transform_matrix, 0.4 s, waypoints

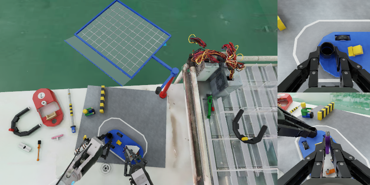R 468 51 83, 83 49 -27, 51 -86 1, 8. L 525 142 41, 63 -42 -65, -55 -83 0, 29. Camera 447 23 918, 34 -3 -94, 3 -100 4
right matrix: 0.227 0.511 0.829 0.468 0.146 -0.860 0.489 0.051 0.963 0.010 -0.270 0.083; gripper: 0.008
left matrix: 0.545 -0.552 0.631 0.525 -0.358 -0.834 -0.420 0.142 0.758 0.003 -0.652 0.041; gripper: 0.029

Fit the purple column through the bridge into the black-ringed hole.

right matrix: 0.232 0.509 0.829 0.469 0.148 -0.861 0.487 0.051 0.961 0.009 -0.275 0.076; gripper: 0.000
left matrix: 0.545 -0.552 0.631 0.525 -0.358 -0.834 -0.420 0.142 0.758 0.003 -0.653 0.041; gripper: 0.000
